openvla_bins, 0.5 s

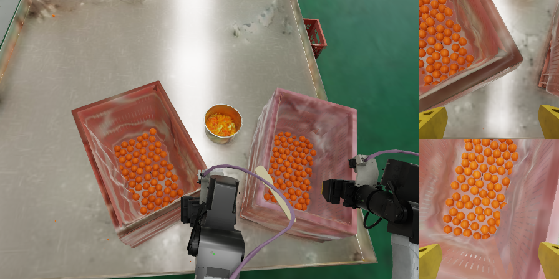R 368 132 695, -9 -7 99, 99 5 9, 80. L -8 160 640, -12 -7 99, 99 0 12, 76. Camera 941, 10 -44 -89

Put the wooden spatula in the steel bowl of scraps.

151 104 148 139 137 140 194 174 126 137 143 119 120 181
